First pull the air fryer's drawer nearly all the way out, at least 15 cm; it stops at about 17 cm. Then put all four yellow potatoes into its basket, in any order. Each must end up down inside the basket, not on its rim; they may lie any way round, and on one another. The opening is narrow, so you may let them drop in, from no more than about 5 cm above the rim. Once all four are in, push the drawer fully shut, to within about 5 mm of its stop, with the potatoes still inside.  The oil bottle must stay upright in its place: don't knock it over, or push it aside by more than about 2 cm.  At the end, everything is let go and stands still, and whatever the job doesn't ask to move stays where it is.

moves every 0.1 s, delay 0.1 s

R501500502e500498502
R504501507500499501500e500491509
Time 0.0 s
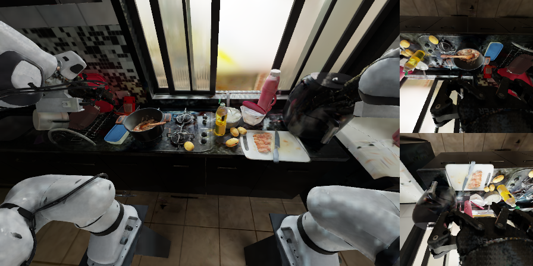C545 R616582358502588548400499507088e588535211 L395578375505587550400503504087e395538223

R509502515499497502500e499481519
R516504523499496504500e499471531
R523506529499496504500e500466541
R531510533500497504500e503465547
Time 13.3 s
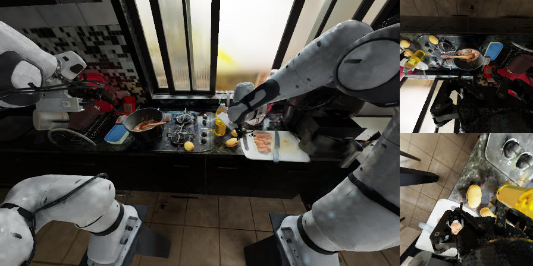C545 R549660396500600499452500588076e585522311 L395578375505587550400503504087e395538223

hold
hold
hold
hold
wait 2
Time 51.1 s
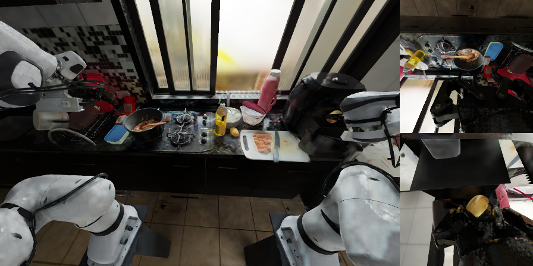C545 R680624395515560578402501518061e650531259 L395578375505587550400503504087e395538223

R502508500
R502509501
R501509502501500501490
R499507501
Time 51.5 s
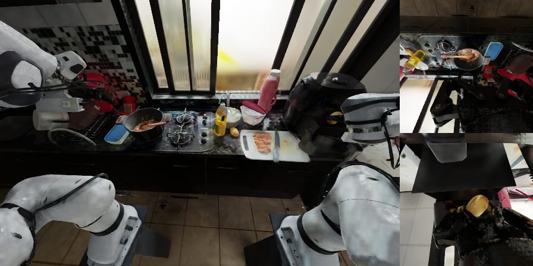C545 R683626395515560578402501518061e652533259 L395578375505587550400503504087e395538223

R497505500
R496503500
R496503500
R496503500
R497503500
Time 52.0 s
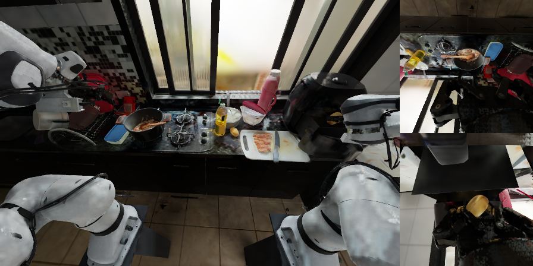C545 R682627395515560579402500518061e653535259 L395578375505587550400503504087e395538223

R498501500
R499501500
hold
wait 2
R500500500500500500516
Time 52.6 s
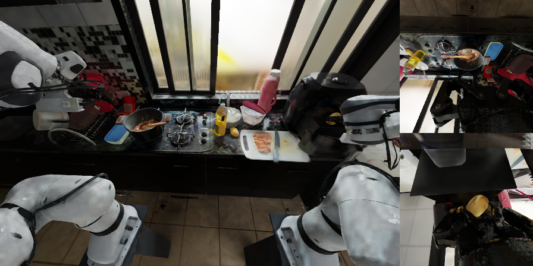C545 R682627395514560579402500518061e653535259 L395578375505587550400503504087e395538223

R500499500500500500516
R483486489499500500516
R467473478497500500509
R456467466495500500500
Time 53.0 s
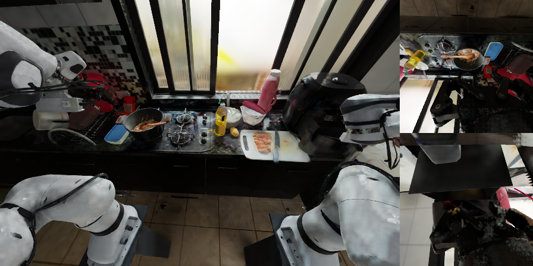C545 R676622392514560579402500518077e646531255 L395578375505587550400503504087e395538223

R457469467495500501500
R460467470496500501500
R459468469496500501500e415479462
R472481478496500501500e438487477
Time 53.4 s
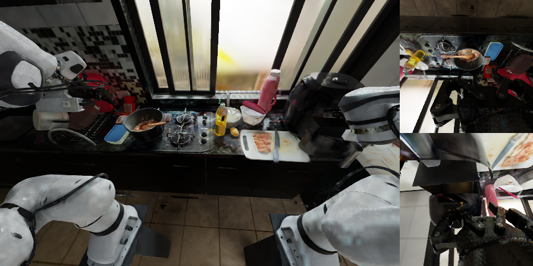C545 R660609382513563576402500518076e624519245 L395578375505587550400503504087e395538223

R484493486497500500500e463493489
R496500495
R500502501
R501502501
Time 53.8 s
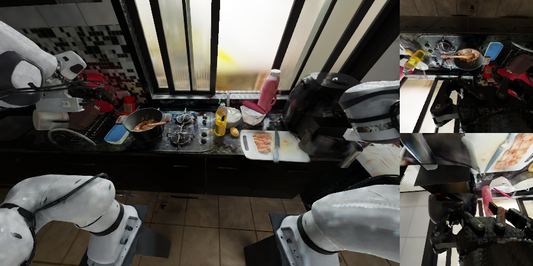C545 R656606378513565575402500517076e612517241 L395578375505587550400503504087e395538223

R501502499
R500502499
R500502500
hold
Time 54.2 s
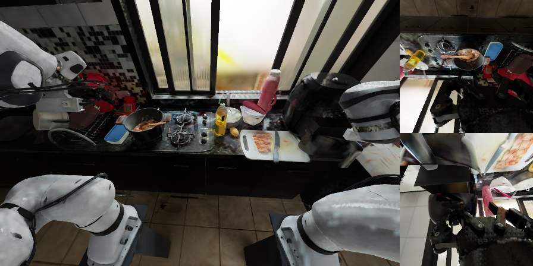C545 R656607378514565575402500518076e613517241 L395578375505587550400503504087e395538223

hold
R498499504499500500500e497498505
R491499515497497500500e495493516
R479500531495494499500e492488533
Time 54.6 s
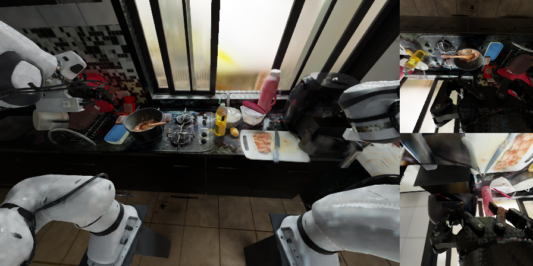C545 R655607380512566574401501516076e611515246 L395578375505587550400503504087e395538223

R466503546492492498500e489485549
R450509556490490498500e484486561
R435520559487488498500e478489568
R421530559485486498500e474496573
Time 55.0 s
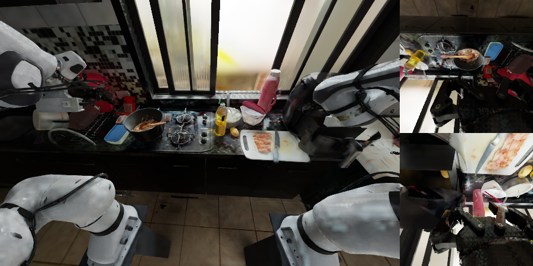C545 R634611401503576565400505499076e605511267 L395578375505587550400503504087e395538223

R408543553483486498500e470503575
R401555542482487498500e467511573
R399562528483488499500e466518567
R404564514483489499500e466522558
